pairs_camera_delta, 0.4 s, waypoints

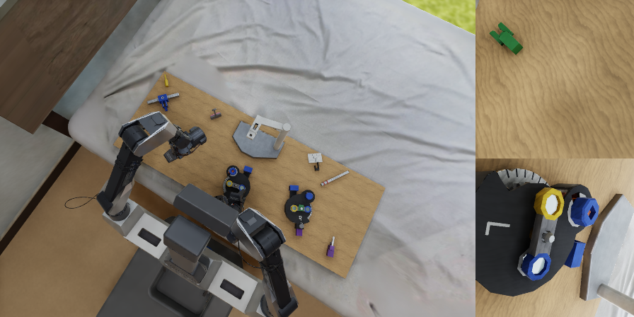R 19 147 1105, 36 -46 81, 0 -87 -50, 38. L -263 -23 1190, -31 11 94, 77 -55 32, 34. Camera 1229, 0 -23 -97

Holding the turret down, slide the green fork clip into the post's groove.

R: position x=+0 y=+0 z=+0 rotation rx=+0.0 ry=+0.0 rz=+0.1 grip=-1 | L: position x=-70 y=-37 z=+21 rotation rx=+14.5 ry=-15.4 rz=-36.4 grip=-1
